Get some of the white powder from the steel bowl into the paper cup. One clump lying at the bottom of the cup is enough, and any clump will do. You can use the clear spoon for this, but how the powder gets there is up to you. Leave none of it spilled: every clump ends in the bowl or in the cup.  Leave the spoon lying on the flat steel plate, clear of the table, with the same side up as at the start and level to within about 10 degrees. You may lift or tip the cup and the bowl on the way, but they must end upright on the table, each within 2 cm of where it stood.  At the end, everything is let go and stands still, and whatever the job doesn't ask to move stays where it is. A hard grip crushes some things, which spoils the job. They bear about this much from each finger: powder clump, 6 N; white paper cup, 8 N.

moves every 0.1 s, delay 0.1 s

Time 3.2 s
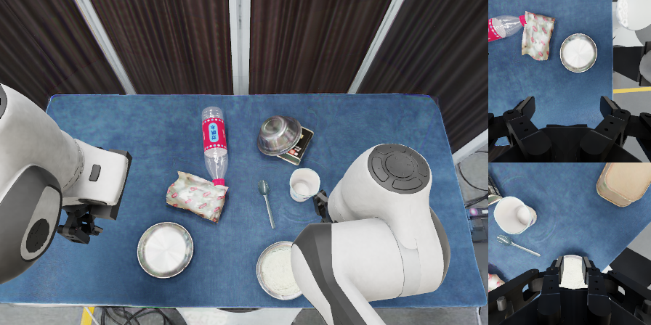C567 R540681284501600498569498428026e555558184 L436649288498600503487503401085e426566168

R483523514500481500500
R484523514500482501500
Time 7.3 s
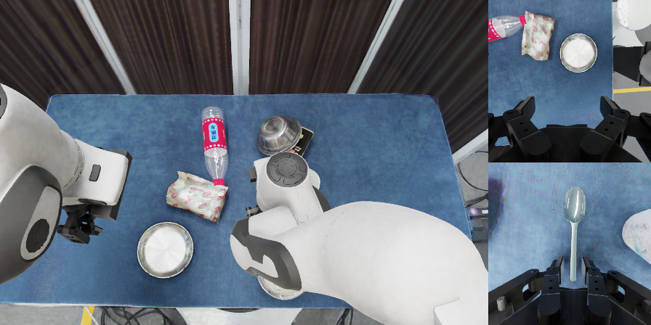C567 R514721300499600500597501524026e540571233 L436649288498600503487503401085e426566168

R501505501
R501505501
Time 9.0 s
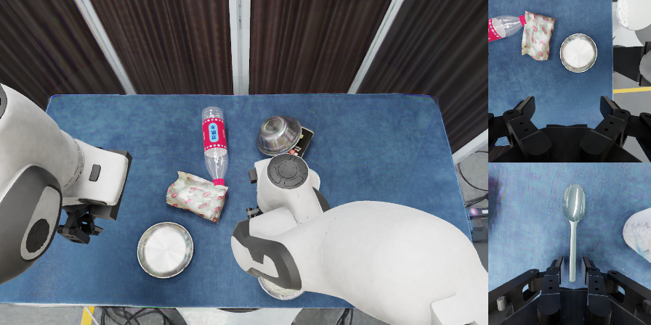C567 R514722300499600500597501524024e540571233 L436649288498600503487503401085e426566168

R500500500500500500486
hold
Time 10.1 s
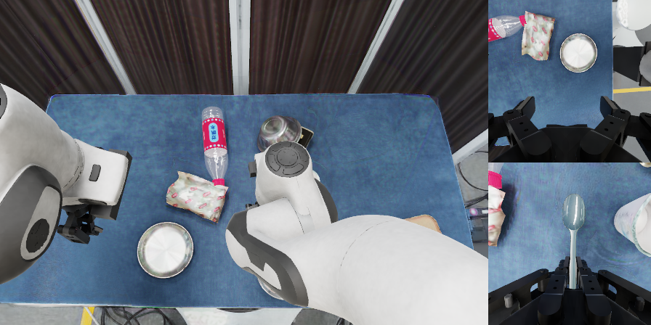C567 R513709298500600496599500517008e543565222 L436649288498600503487503401085e426566168

R495453480493511499500
R496466485495506499500
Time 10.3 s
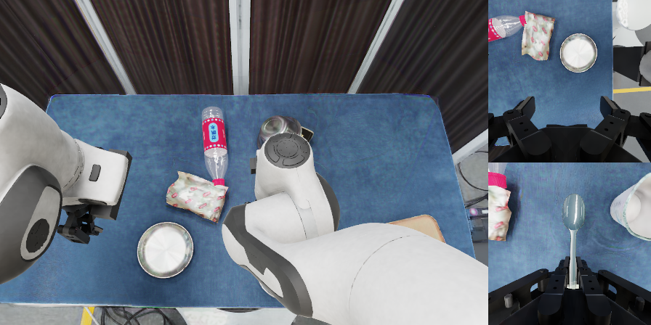C567 R513701295500600492600500510008e544563216 L436649288498600503487503401085e426566168

R498491496
R500510502
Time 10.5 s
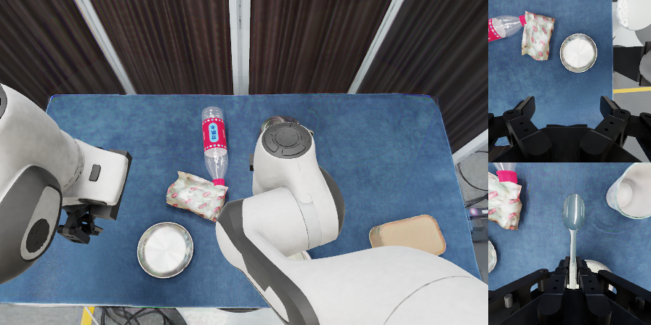C567 R512694292501599489600500507008e546561210 L436649288498600503487503401085e426566168

R500506503
R500497503
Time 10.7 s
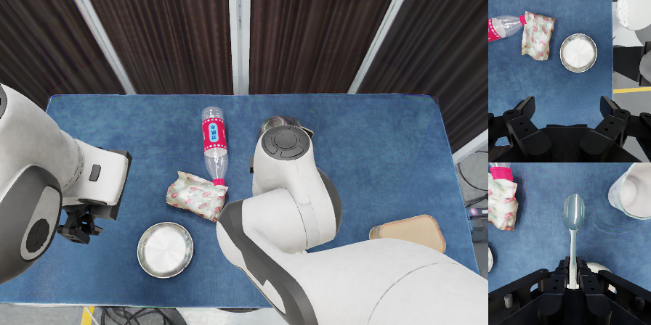C567 R512696292501599489600500507008e545561212 L436649288498600503487503401085e426566168

hold
hold
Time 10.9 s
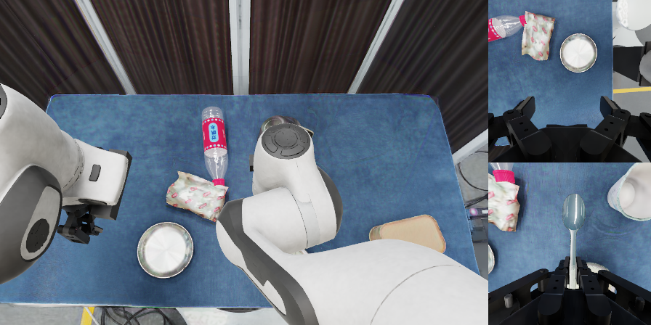C567 R512695292501599489600500507008e545561211 L436649288498600503487503401085e426566168

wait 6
R503500492498506501500e502499495
R509499470491519503500e506496485
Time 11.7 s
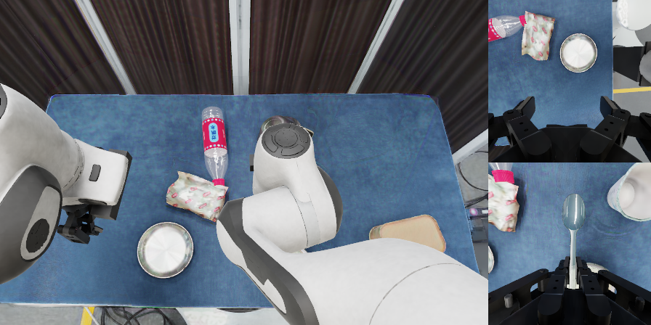C567 R512696292500599488600500505008e546561211 L436649288498600503487503401085e426566168

R512495442483533506500e512493471
R506488426478541509500e516492459
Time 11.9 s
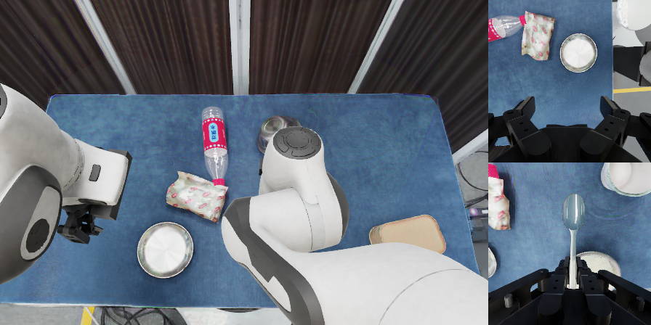C567 R514696284495598480599502485008e547560208 L436649288498600503487503401085e426566168

R494485427476540510500e516494458
R486485440479533510500e512497466
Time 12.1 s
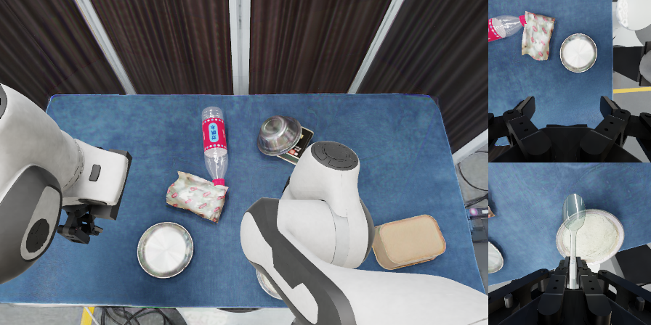C567 R515693268480592467589503455008e550559201 L436649288498600503487503401085e426566168

R488488465487520507500e507499478
R494494487495508503500e504500489
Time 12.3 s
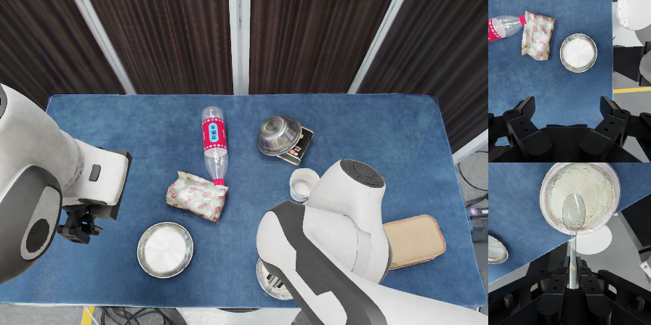C567 R513691257467586460577500437008e552558195 L436649288498600503487503401085e426566168

R497498498
R498500500
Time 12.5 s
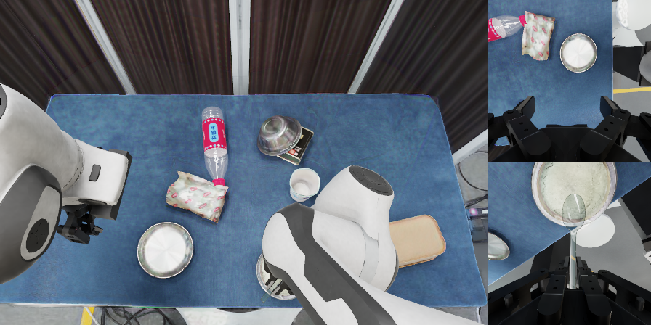C567 R512690256464584459575500434008e553558193 L436649288498600503487503401085e426566168

hold
hold
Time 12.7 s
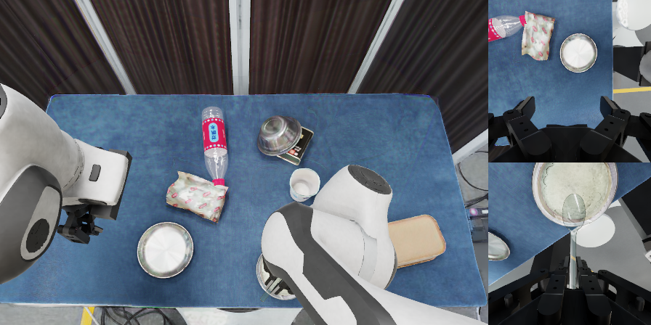C567 R512690256464584459575499433008e553558193 L436649288498600503487503401085e426566168

hold
R498501497496500505500
R496503495492500509500
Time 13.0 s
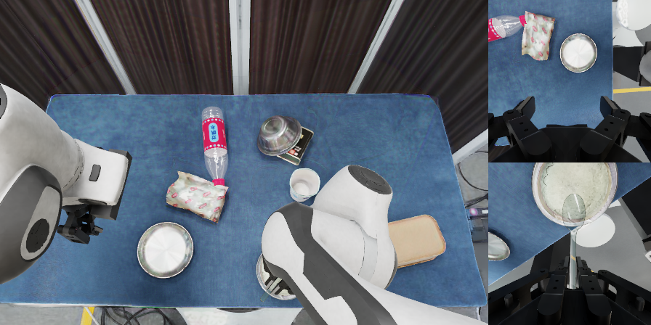C567 R511690255463583458575500433008e553558195 L436649288498600503487503401085e426566168

R496506497490500510500
R496507498490499509500
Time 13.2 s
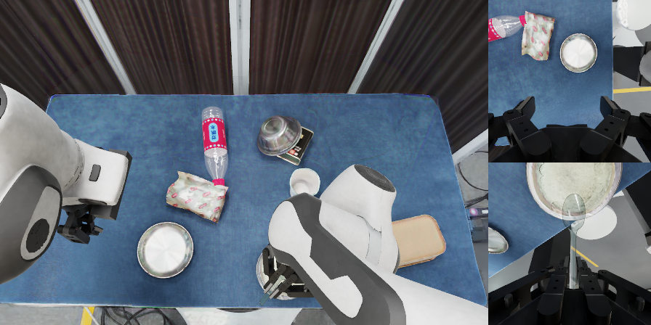C567 R511691254458578453574500433008e552558198 L436649288498600503487503401085e426566168

R495504496490499510500
R496504496490500510500
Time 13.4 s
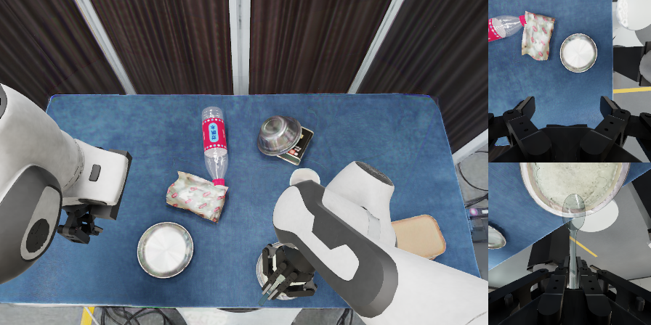C567 R510692253453571447575500434008e551559205 L436649288498600503487503401085e426566168

R499511500495500506500
R499518502
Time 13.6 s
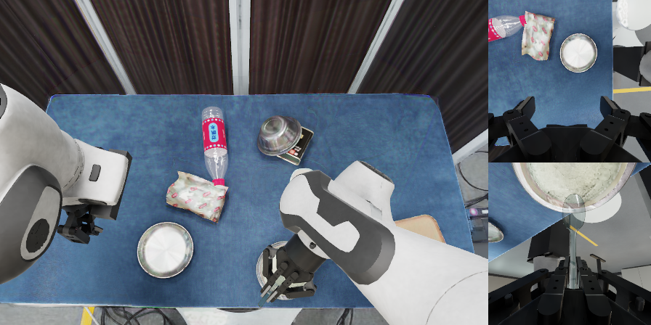C567 R510694252449564442575501434008e550561213 L436649288498600503487503401085e426566168

R499517501
R499514501
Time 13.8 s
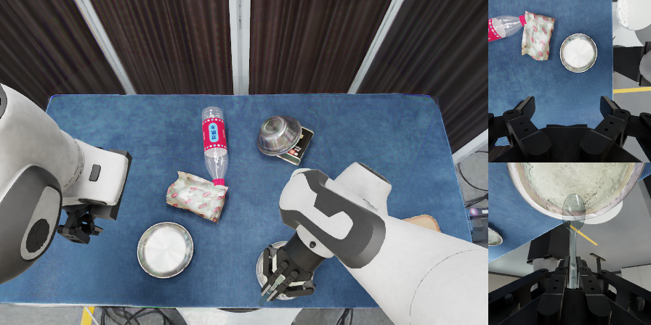C567 R509698252449564442575501434008e549562216 L436649288498600503487503401085e426566168

R501511503
R501511504
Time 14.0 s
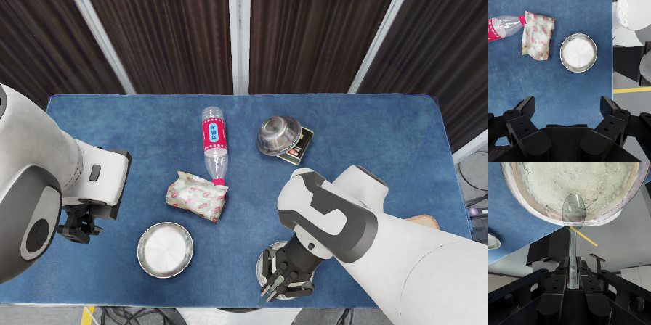C567 R510700252449564443575501434008e549563218 L436649288498600503487503401085e426566168

R501510503501500499500
R501509503503500497500
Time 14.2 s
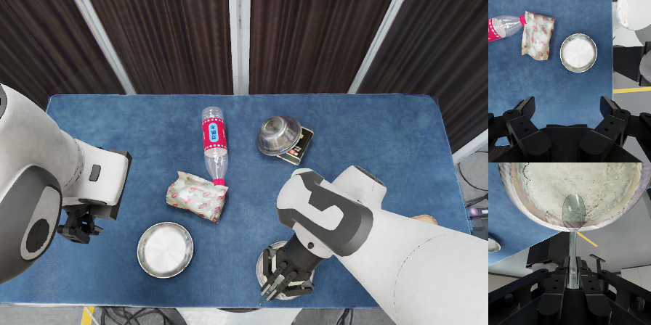C567 R510703253449565443575500434008e548564220 L436649288498600503487503401085e426566168

R501507502504500497500
R501506502504500497500
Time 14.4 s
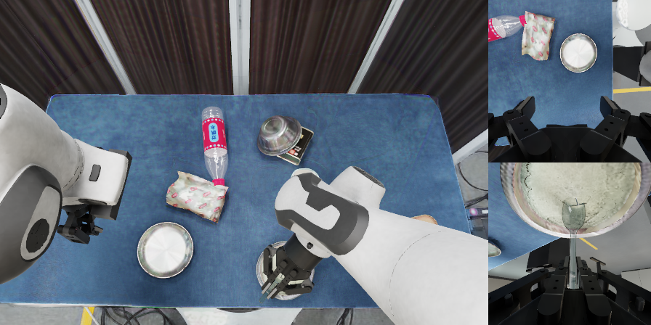C567 R510704254451567444575500434008e548564221 L436649288498600503487503401085e426566168

R503505503505501496500
R503505504507500494500
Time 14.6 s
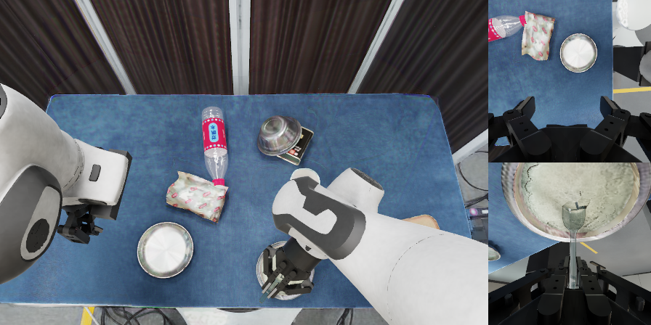C567 R511706255452570447575501434008e548563219 L436649288498600503487503401085e426566168

R503504502508500493500
R503505502507500493500
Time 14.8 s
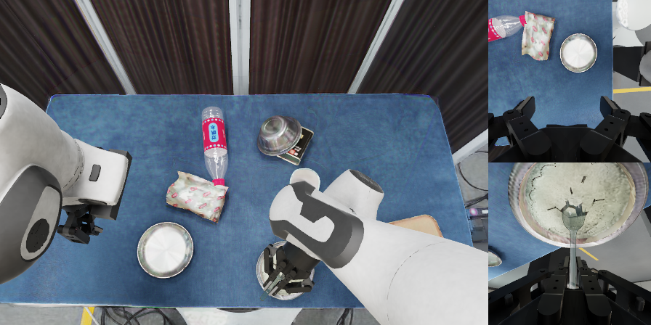C567 R512707255455574450575501434008e548563218 L436649288498600503487503401085e426566168

R504505503507500494500
R504505504507500494500
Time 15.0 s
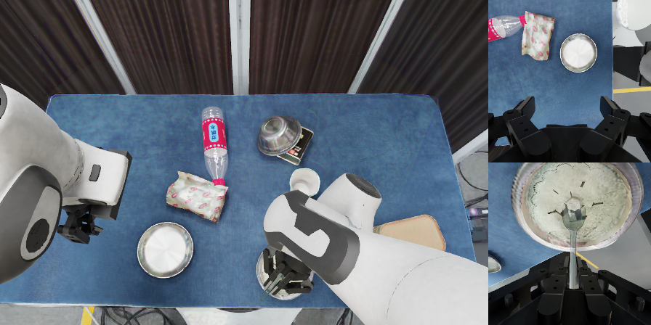C567 R512708256459579454575501434008e547562215 L436649288498600503487503401085e426566168

R504504503507500493500
R504503502507500493500
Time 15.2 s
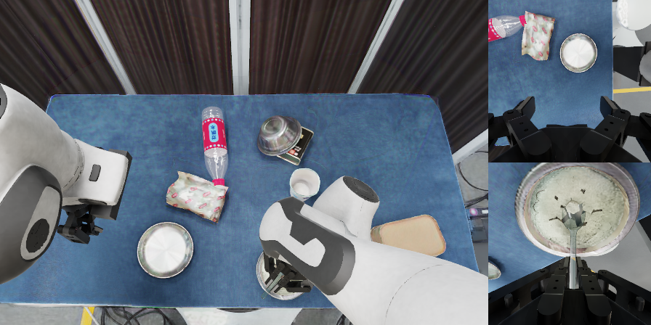C567 R513709257463584459575501434008e547561213 L436649288498600503487503401085e426566168

R502501501508500493500
R500498500509500492500
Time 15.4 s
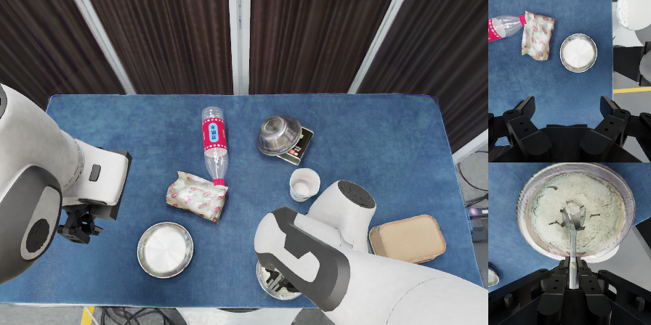C567 R514710258467587463575500434008e547561211 L436649288498600503487503401085e426566168

R499493498507500494500
R499489498505500496500
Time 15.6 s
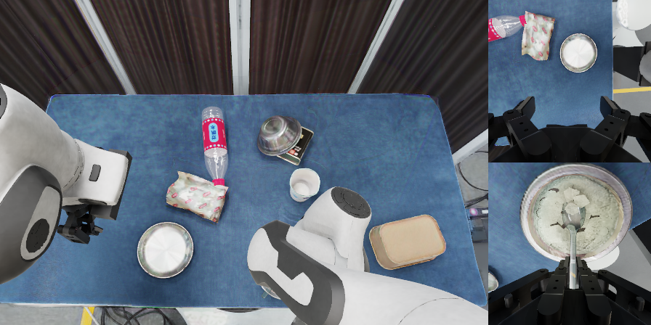C567 R513709257472591469575501434008e548560206 L436649288498600503487503401085e426566168

R501487499505500496500
R501486498507500494500
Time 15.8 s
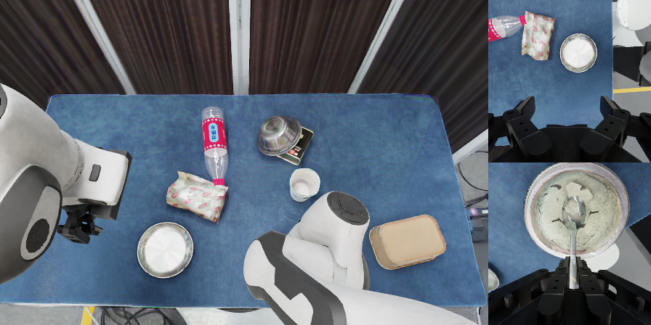C567 R514706258474593472575501434008e549559201 L436649288498600503487503401085e426566168

R500484498507500493500
R502483500506500493500
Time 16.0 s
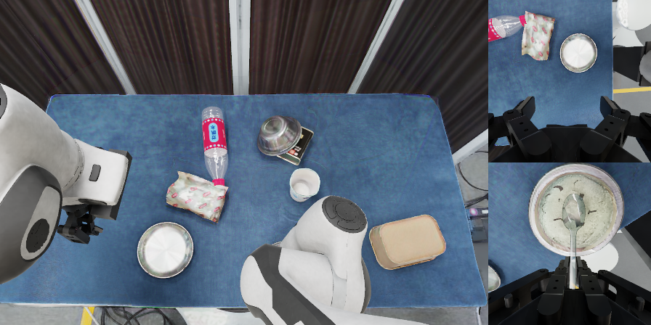C567 R513703257479595477575501434008e551558194 L436649288498600503487503401085e426566168

R504480504505500495500
R507477504504500496500
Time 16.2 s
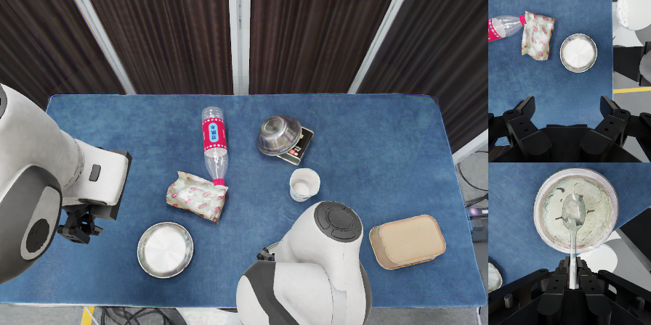C567 R514699258482597481575501434008e552558188 L436649288498600503487503401085e426566168

R506485502503500497500
R503495499
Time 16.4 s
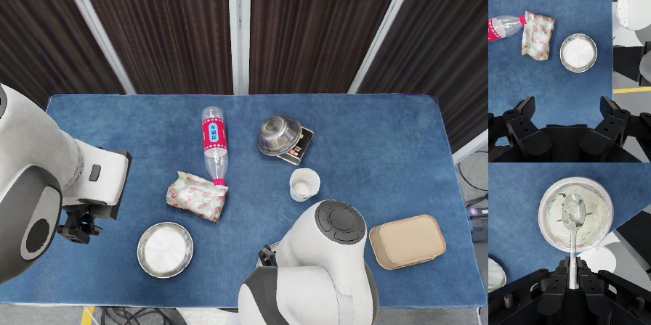C567 R515695259484597483575501434008e553558185 L436649288498600503487503401085e426566168

R500503499
hold
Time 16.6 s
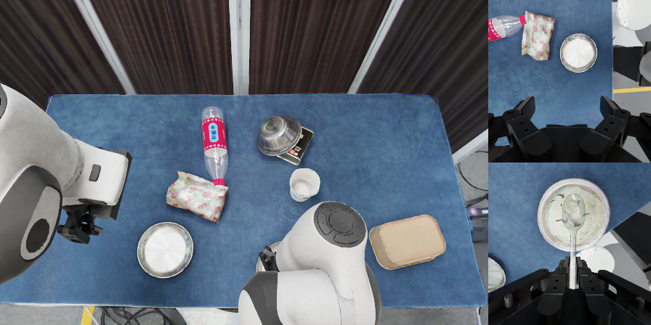C567 R515695259485597484575501434008e554558183 L436649288498600503487503401085e426566168

hold
hold
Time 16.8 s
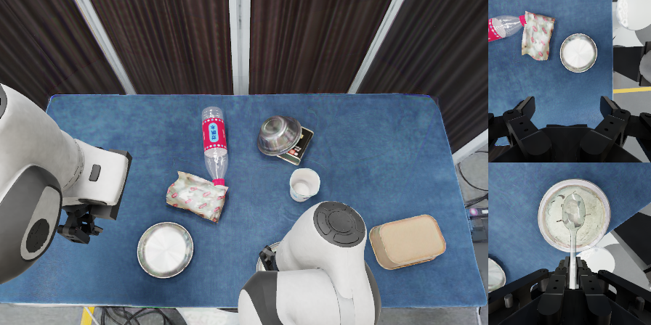C567 R515695259485597484575501434008e554558183 L436649288498600503487503401085e426566168

hold
R501499514501502499500
R502498528502504498500
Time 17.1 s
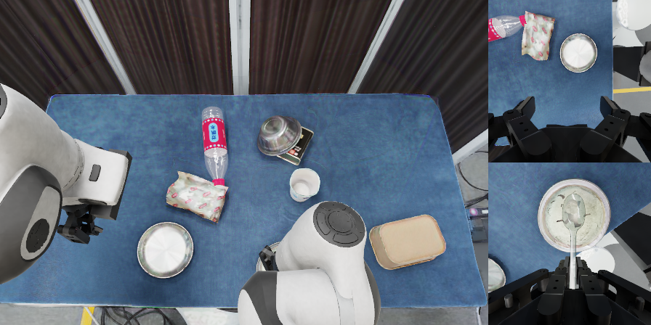C567 R515695260485598485574501433008e553558185 L436649288498600503487503401085e426566168

R503497536503505497500
R502497533503504496500
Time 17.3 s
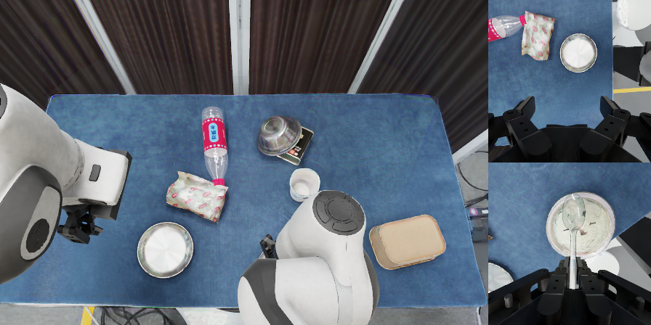C567 R515694266486598486572501431008e552558188 L436649288498600503487503401085e426566168

R502495531503504496500
R502494532503504496500
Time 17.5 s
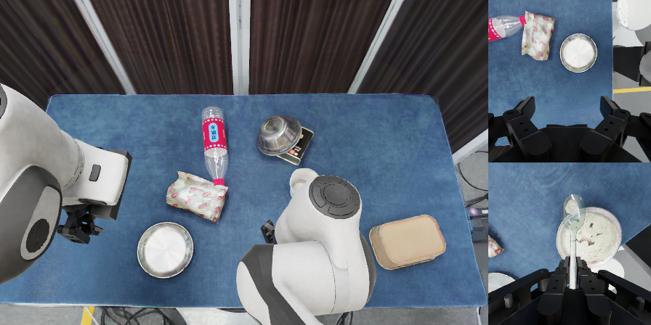C567 R516694273488599489570501429008e551558192 L436649288498600503487503401085e426566168

R503495533503504496500
R502496532503505496500
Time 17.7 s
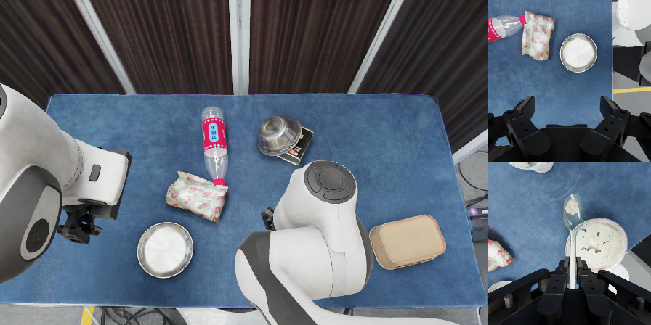C567 R516692280490599492568501426008e550558196 L436649288498600503487503401085e426566168

R502496532502505497500
R503496533502504497500
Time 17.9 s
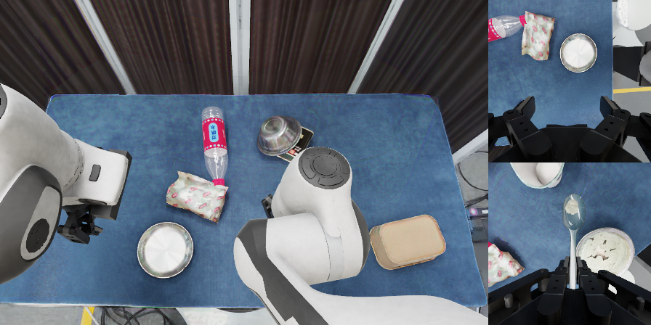C567 R516692287492600494565501424008e549559200 L436649288498600503487503401085e426566168

R503498520501502497500
R501500516501502497500
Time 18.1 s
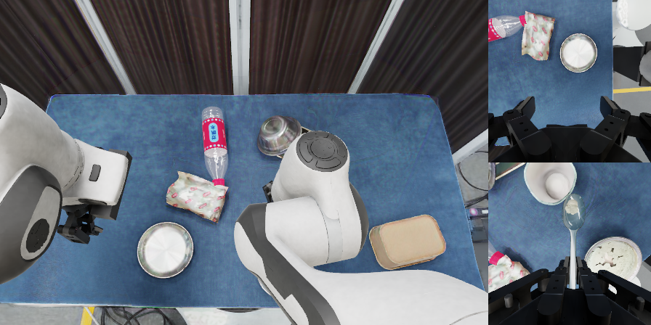C567 R517691294495600496563500422008e548559204 L436649288498600503487503401085e426566168

R501500516502502498500
R502500521502502498500
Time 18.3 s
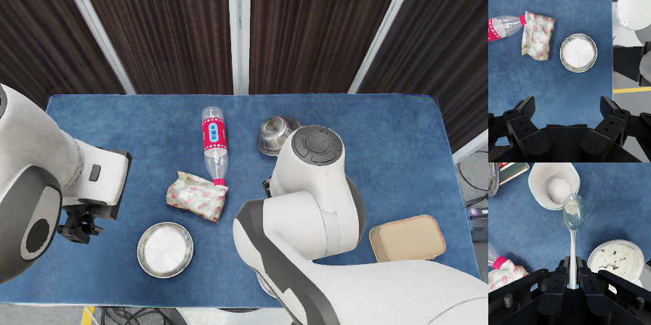C567 R517691296496600497562500421008e548560206 L436649288498600503487503401085e426566168

R503501513
R502503508500501498500
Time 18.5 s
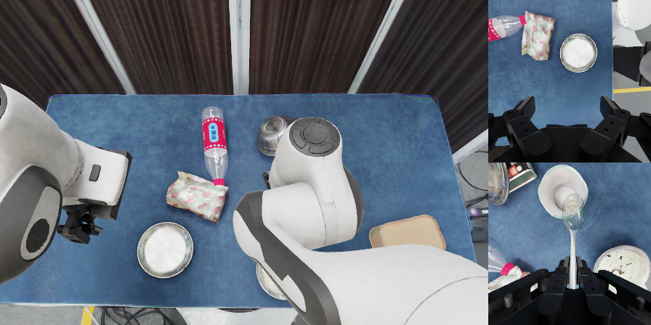C567 R518691300497600498561500421008e547560209 L436649288498600503487503401085e426566168

R501503508501502499500
R501504509
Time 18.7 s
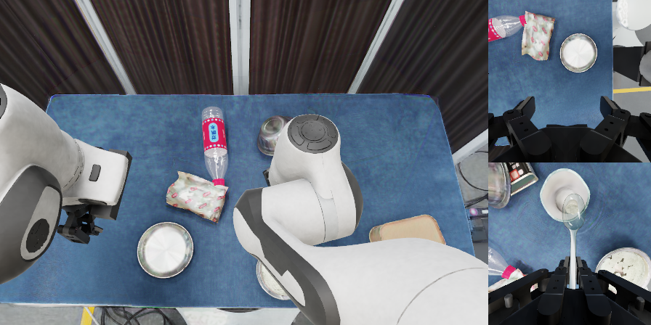C567 R518692301498600498559500420008e547561211 L436649288498600503487503401085e426566168

R501504508501501499500
R502503507
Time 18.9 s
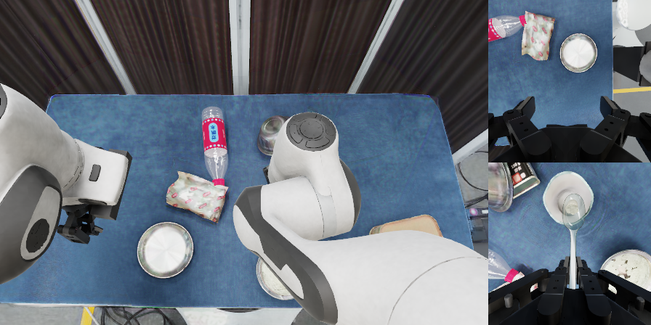C567 R518693303498600499559500419008e547561213 L436649288498600503487503401085e426566168

R501503507501501498500
R501503507
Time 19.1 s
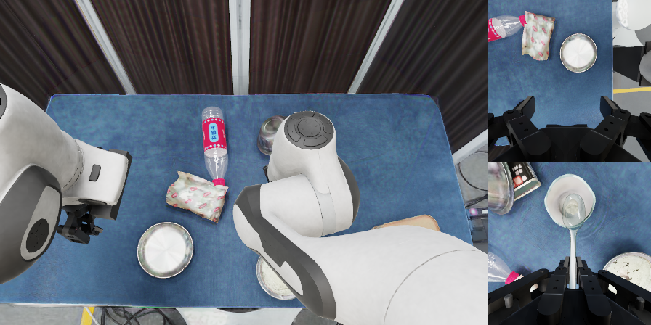C567 R518693304499600499558500419008e547561214 L436649288498600503487503401085e426566168

R501503506
R500501504
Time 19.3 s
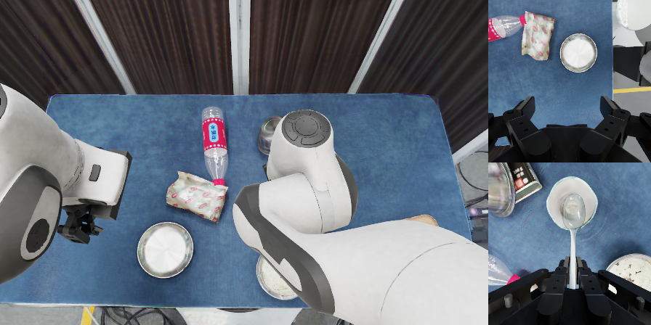C567 R518694305500600499558500419008e547562215 L436649288498600503487503401085e426566168

hold
hold
